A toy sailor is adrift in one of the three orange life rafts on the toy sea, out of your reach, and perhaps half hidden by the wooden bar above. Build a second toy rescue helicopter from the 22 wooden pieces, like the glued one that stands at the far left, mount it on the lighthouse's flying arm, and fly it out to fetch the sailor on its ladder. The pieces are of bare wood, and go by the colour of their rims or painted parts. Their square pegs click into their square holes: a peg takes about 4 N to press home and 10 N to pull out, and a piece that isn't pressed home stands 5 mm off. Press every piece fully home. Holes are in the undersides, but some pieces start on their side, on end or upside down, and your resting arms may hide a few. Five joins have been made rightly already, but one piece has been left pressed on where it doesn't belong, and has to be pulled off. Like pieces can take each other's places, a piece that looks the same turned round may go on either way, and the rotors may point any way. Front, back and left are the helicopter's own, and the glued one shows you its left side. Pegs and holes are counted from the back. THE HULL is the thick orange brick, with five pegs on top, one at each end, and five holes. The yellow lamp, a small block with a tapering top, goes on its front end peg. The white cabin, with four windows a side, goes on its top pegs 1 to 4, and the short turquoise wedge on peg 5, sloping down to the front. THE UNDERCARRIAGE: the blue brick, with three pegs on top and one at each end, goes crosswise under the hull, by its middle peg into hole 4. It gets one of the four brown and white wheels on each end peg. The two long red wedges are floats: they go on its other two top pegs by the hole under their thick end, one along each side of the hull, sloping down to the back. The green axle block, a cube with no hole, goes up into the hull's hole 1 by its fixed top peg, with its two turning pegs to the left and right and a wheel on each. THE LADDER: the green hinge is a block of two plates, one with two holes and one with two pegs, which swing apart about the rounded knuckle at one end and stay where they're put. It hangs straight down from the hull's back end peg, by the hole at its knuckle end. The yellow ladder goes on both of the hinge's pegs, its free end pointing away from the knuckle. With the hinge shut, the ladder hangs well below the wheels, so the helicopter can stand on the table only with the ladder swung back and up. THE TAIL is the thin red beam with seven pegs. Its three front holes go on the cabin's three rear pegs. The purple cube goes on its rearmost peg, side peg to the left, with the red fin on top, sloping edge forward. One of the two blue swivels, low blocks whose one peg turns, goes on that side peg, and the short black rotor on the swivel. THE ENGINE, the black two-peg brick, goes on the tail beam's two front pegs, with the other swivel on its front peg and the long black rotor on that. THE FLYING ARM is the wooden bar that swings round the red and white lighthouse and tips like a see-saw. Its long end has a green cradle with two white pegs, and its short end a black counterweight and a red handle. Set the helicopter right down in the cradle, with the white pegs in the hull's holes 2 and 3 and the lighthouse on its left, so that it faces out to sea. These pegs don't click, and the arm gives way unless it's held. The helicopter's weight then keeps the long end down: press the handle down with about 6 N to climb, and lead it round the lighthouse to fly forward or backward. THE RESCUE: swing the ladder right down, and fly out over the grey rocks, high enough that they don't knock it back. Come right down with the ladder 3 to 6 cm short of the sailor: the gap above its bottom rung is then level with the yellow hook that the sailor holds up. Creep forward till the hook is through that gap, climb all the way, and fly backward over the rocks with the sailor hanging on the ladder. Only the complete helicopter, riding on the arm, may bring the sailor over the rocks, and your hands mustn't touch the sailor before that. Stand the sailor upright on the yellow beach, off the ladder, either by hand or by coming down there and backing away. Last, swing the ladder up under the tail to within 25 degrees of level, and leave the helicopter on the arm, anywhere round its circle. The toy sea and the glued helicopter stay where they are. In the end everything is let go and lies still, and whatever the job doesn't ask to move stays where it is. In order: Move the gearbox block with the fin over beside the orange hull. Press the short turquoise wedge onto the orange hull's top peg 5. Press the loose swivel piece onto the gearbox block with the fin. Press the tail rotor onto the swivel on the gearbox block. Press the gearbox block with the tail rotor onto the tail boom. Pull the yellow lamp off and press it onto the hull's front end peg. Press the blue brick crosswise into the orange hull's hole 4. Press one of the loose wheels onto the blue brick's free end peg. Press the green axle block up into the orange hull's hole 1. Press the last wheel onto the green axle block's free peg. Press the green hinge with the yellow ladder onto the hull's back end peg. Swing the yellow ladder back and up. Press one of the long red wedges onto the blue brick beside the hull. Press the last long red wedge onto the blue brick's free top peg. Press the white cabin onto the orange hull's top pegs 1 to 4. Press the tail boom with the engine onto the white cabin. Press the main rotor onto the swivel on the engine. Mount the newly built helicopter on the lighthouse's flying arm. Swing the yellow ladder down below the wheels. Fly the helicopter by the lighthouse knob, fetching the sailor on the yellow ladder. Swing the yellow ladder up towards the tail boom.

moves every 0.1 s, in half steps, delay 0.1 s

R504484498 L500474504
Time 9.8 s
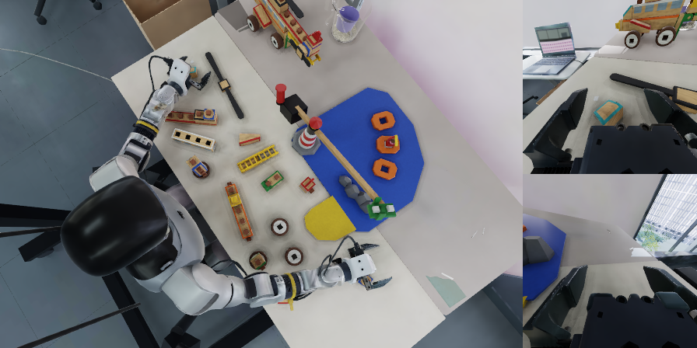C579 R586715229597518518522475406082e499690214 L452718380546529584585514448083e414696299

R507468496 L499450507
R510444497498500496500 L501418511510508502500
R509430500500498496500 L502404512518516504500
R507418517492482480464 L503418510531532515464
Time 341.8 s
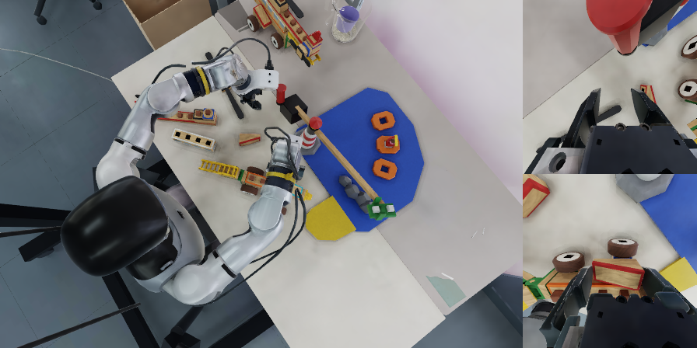C579 R517712289504600498596496472063e503653257 L501704341541591496496497400043e449650318

R495510498
R495510498
R494510497
R494510497
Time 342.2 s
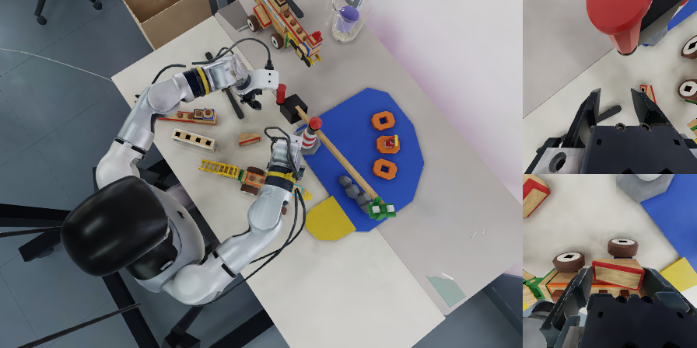C579 R517712289504600498596496472063e503653257 L501704341541591496496497400043e449650318

R494510497
R495510498
R496510497
R498510496
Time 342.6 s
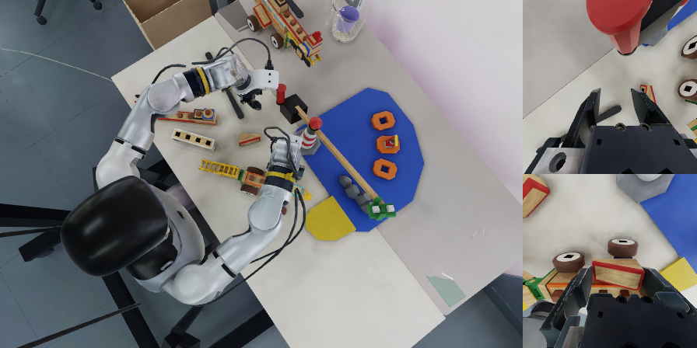C579 R517712289504600498596496472063e503653257 L501704341541591496496497400043e449650318

R494510497
R496502497
R500494500
R500490500
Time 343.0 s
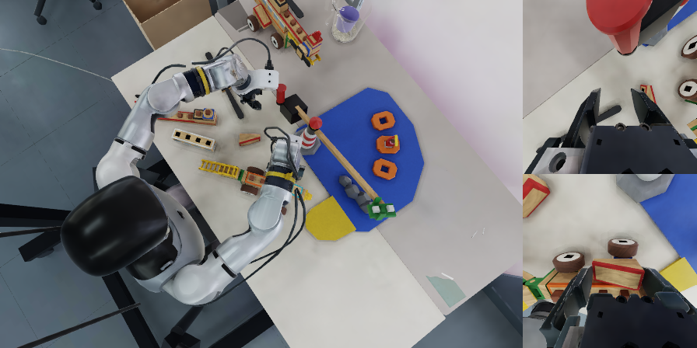C579 R516712289502600498596497472063e503653257 L501704341541591496496497400043e449650318

R502486499
R504492495
R503498496
R500502500
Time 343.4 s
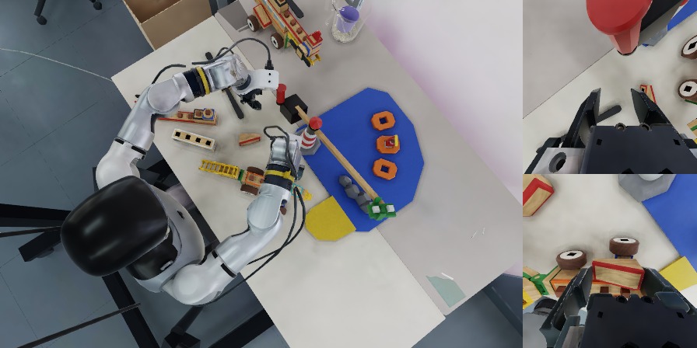C579 R517711289503600497596496472063e502652258 L501704341541591496496497400043e449650318

R497506499
R497506499
R498506501
R498504501
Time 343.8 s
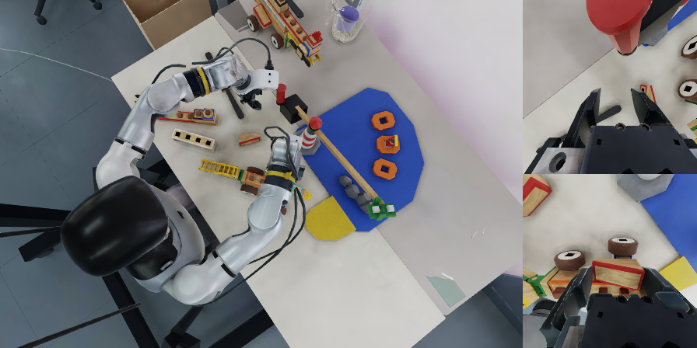C579 R516712289503600497596496472063e502652257 L501704341541591496496497400043e449650318

R498504501
R501506497
R501506497
R498506496
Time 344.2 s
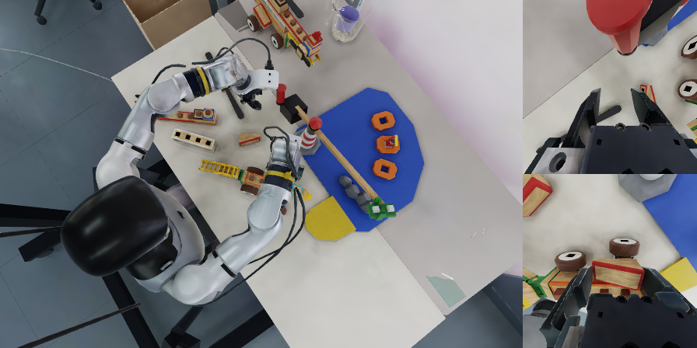C579 R516712289503600497596497472063e503653257 L501704341541591496496497400043e449650318

R495506496
R495506498
R495506498
R497506499
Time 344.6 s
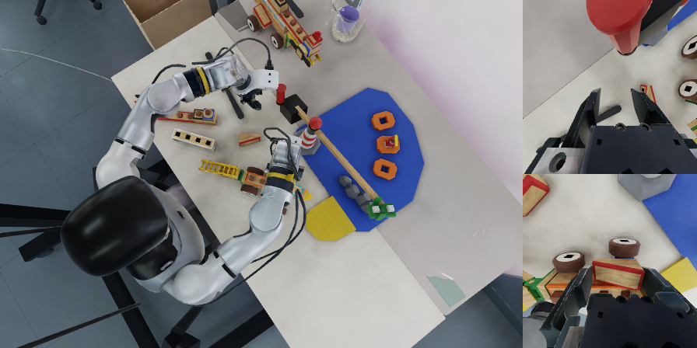C579 R516713289504600498596496472063e503653257 L501704341541591496496497400043e449650318

R497504499
R499504498
hold
hold
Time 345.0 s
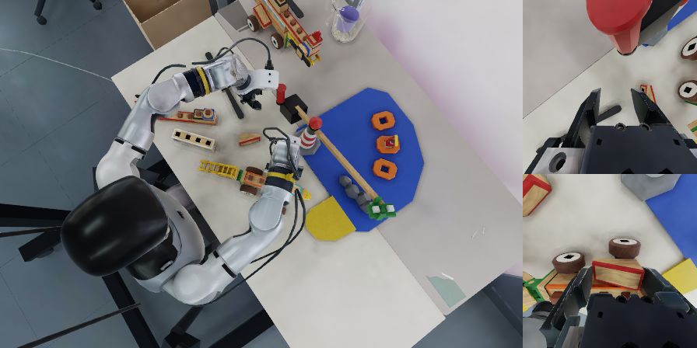C579 R515714289502600498596497472063e503654257 L501704341541591496496497400043e449650318

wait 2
R501508497
R501516497
R497522495497500504490
R495526494
R496518493497500499490
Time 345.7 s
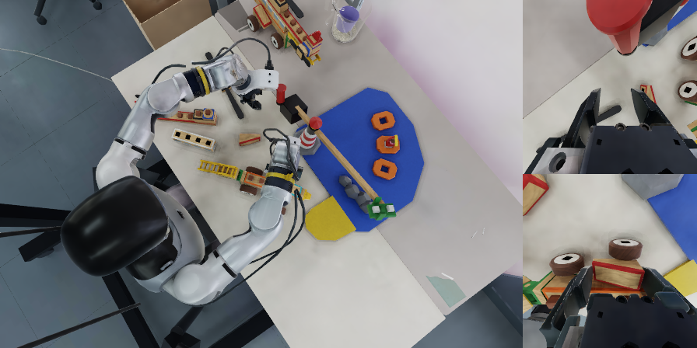C579 R515715289502600498596498472063e503655257 L501704341541591496496497400043e449650318

R495518494498500496490
R495518494494500501490
R495516494490500507490
R499514494497500508490
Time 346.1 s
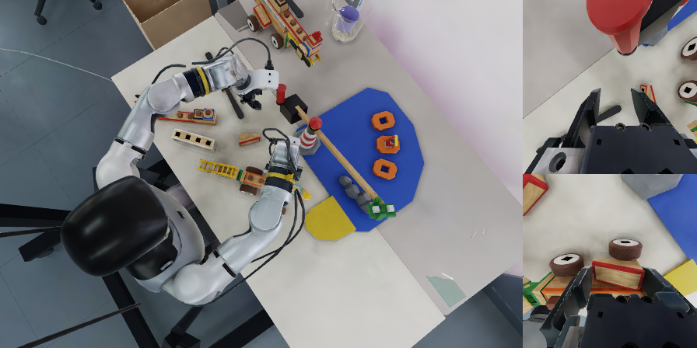C579 R515715289502600496596497472063e503655257 L501704341541591496496497400043e449650318

R500516491505500506490
R491516496505498506490
R495516494497500499490
R498510496
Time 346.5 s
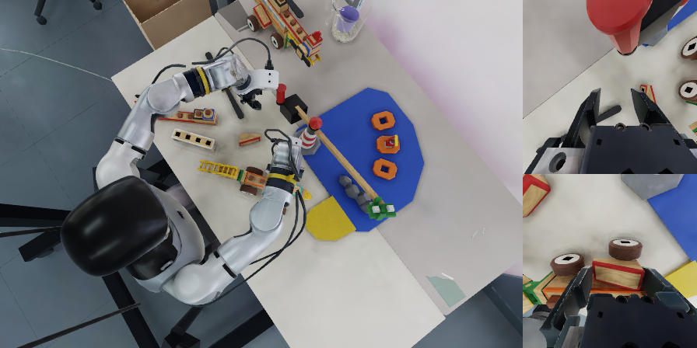C579 R516715289501600498596499473063e503654257 L501704341541591496496497400043e449650318

R499504498499500498490
R502498499
R502492499e503488496
R504494500
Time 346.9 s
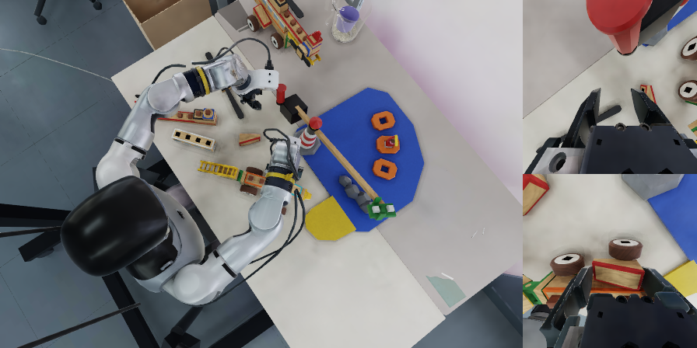C579 R516715289502600498596498473063e503654257 L501704341541591496496497400043e449650318

R503494501
R503496501
R499496503
R499496503
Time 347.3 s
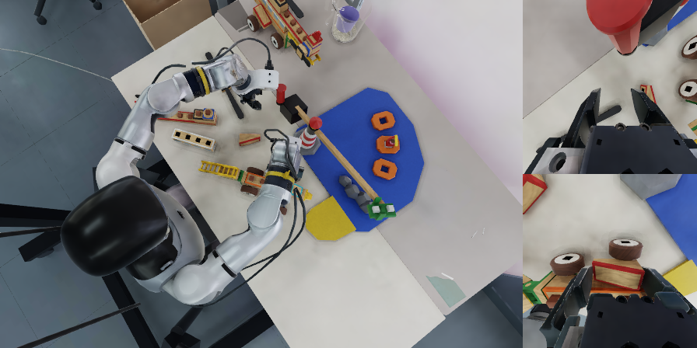C579 R516715289502600498596498473063e503653257 L501704341541591496496497400043e449650318

R501496502
R501496502
R499496503
R499496503
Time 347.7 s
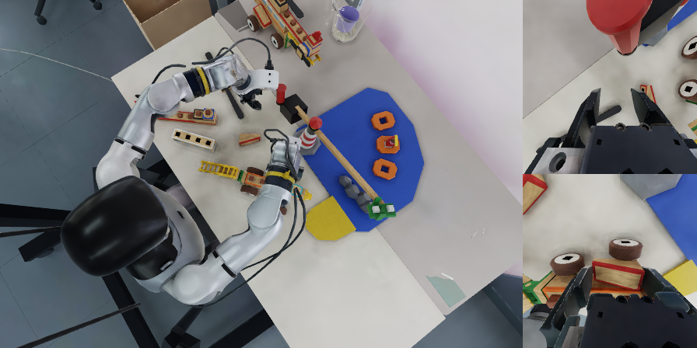C579 R516715289502600498596497473063e503653257 L501704341541591496496497400043e449650318

R501496502
hold
hold
hold
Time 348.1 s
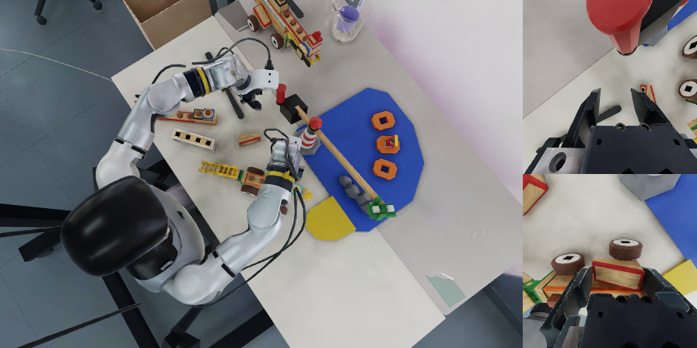C579 R516714289502600498596497473063e502653257 L501704341541591496496497400043e449650318

hold
R500504500
R500506500
R500506500499502498514
R500506500499502498513
R497506499500500500511
R493506499
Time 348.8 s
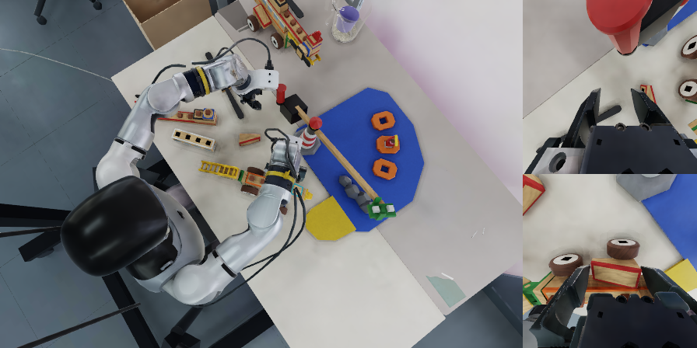C579 R517714289504600498596496472075e502653258 L501704341541591496496497400043e449650318

R493506499
R496506500
R497504499
hold
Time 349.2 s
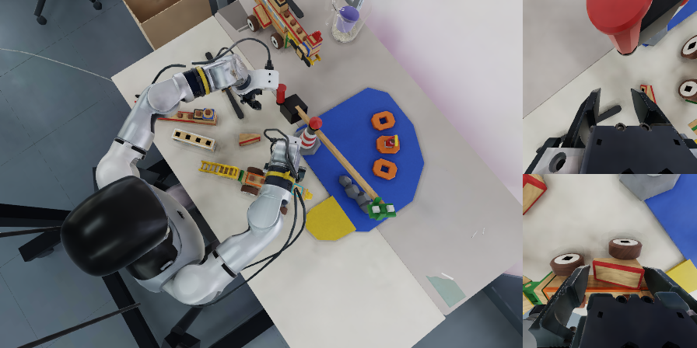C579 R516715289503600498596497472075e503653257 L501704341541591496496497400043e449650318

R500496500
R500488500
R500472500
R500458500
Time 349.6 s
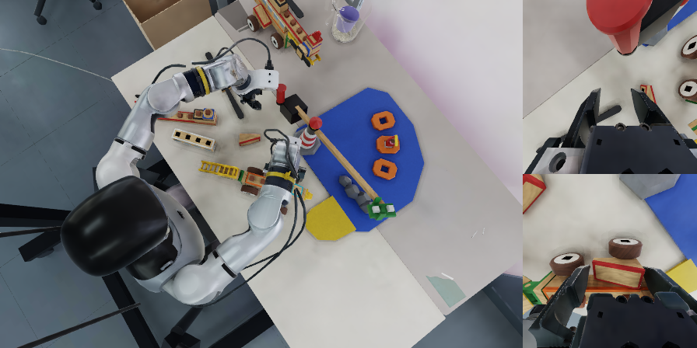C579 R516714288503600498596497472075e503652257 L501704341541591496496497400043e449650318

R496446502
R497440499
R506432503503500492500
R517430507502498483500
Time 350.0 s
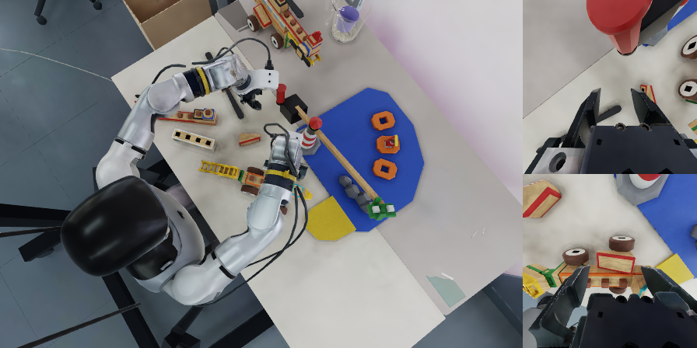C579 R516703289504600499596496472075e502646257 L501704341541591496496497400043e450650318

R540424511508496473500 L493506488498506513500
R560420516510494463500 L489512474497512524500
R590414512512494451500 L481508467498512539500
R605408510515494442500 L472504465500510547500
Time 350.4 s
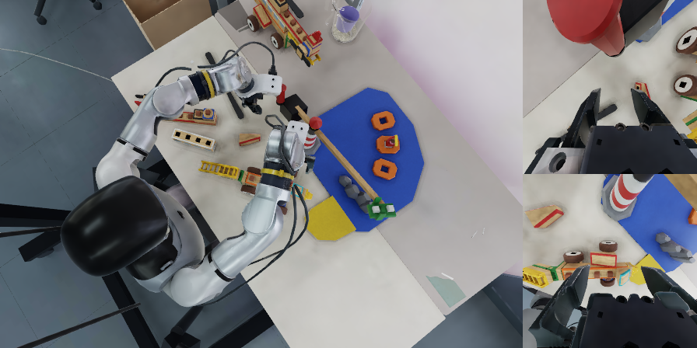C579 R524689292522597506595480475075e501639255 L500705336530595491490493401043e454650314

R613406508518494439500 L466496457505506556500
R617408508517494437500e503462471 L458494454510500562500
R616418505517496437500e506472472 L454500447516494561500
R610428503517496442500 L453506450522488554500
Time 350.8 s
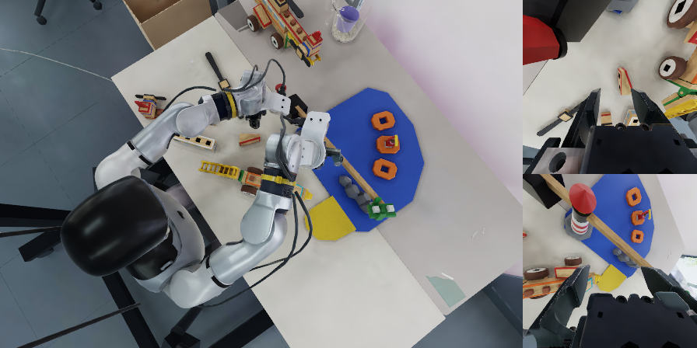C579 R544673294555582517583450473075e502633251 L497705323496599491485490402043e464651305

R596448497515498451500 L451520467521486541500
R589454501514496454500 L454538477519488531500
R578462497511498460500 L464546492512492519500
R566464497510498463500 L474550493504496512500
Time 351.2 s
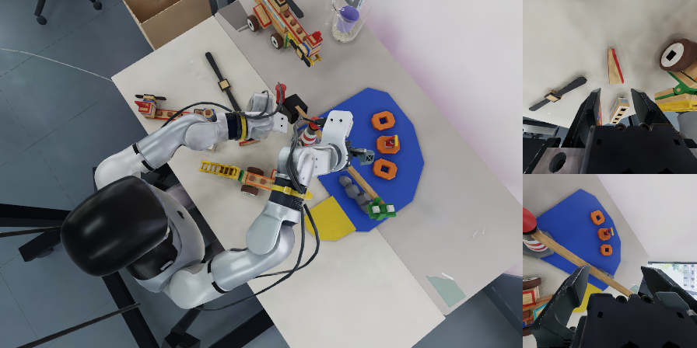C579 R559667293572565525569435469075e505632247 L489710318477597500493499400043e467653300

R542474498506500477500 L486532499
R521484498501500486500 L493512504
R511490499501500493500 L497502506
R507492496 L496502505
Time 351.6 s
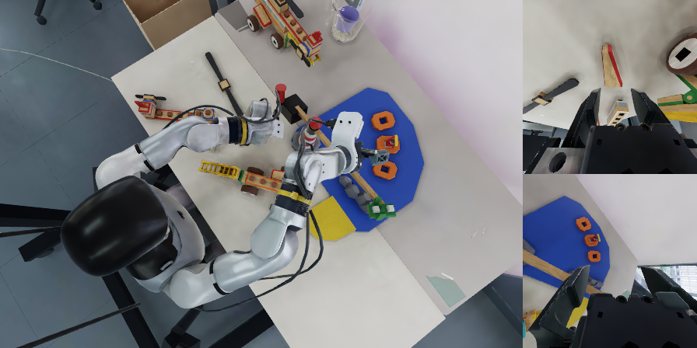C579 R563664294577558527564430468075e506633245 L488713317475597500493498400043e467656300

R507492496 L496502505
R505492497 L496502505
R504494500 L496502502
R503496501
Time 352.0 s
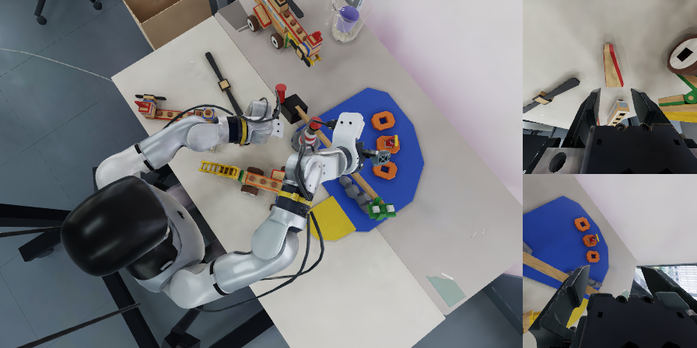C579 R564664293578557527563429468075e506633245 L488713318475597500494499400043e467656301

hold
hold
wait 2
L502506499502496499500
L503512501504492498500
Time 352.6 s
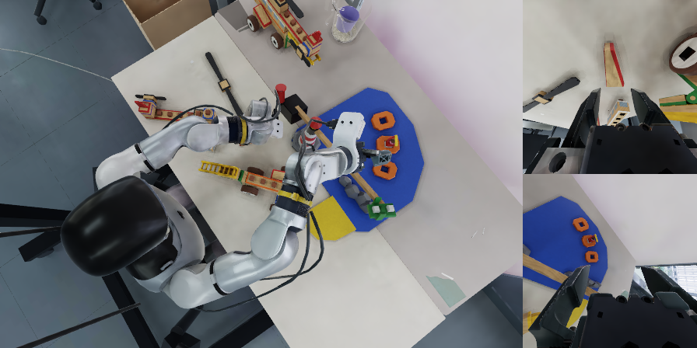C579 R564663293578556527562429468075e506633245 L487714318474597501494499400043e467656300

L501522502503492496500
L498526501503494496500
L499518498
L497516499
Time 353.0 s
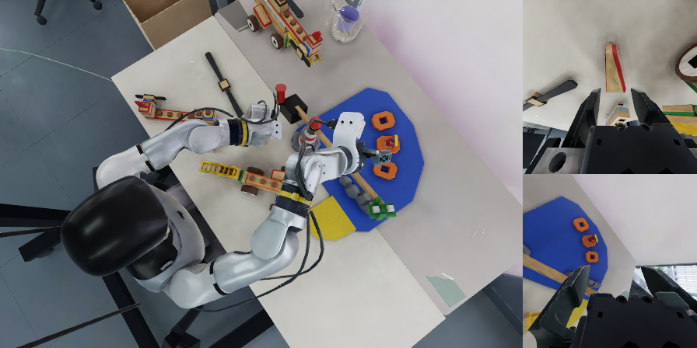C579 R564663293578556527562429468075e506633245 L487718318475597502497501400043e467659300

L498516501
L497520499
L500512500
L502510499
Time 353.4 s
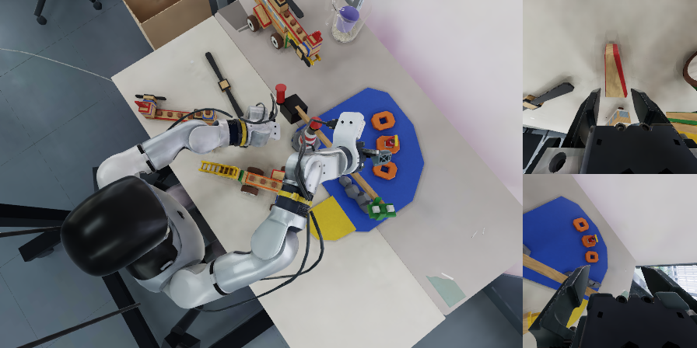C579 R564663293578556527562429468075e506633245 L486721318475597502498502400043e467660300

L501512497
L497516499
L499516498
L502510499
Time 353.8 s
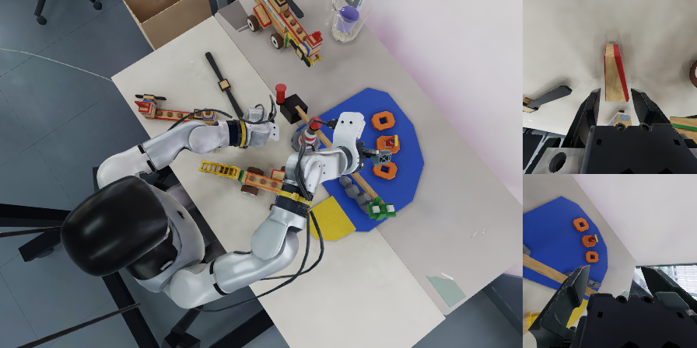C579 R564663293578556527562429468075e506633245 L485723318475597502498501400043e467662300

L502504499
hold
hold
hold
